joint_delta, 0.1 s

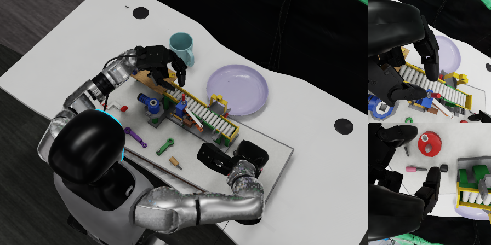R joints -68 -63 109 3 31 17 -31, 313 -164 81, -7 26 -96, 96 29 1, 53, tips -12 52 133, -11 116 131, -48 45 62. L joints -48 31 -23 25 -2 26 -32, 376 70 203, -28 -72 -64, -95 31 6, 18, tips 6 -76 130, 8 -97 128, -40 -46 63. Camera -286 -384 1383, 42 27 -86, 55 -84 0

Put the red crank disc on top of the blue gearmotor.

R509511508527487484508506t500501500i500500500 L500500500500500500500506t500499500i500500500
